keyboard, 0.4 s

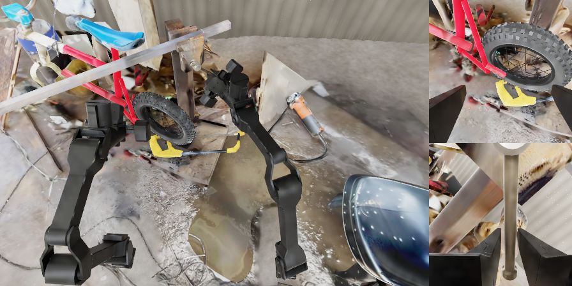R 2 620 707, -51 4 86, 60 -70 39, 16. L -269 645 487, 4 61 79, 100 -1 -5, 86. Camera 1003, 2 84 54, 100 -2 0

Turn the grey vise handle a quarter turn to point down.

R> a25 f16 s15 k12 e1 j20 x1
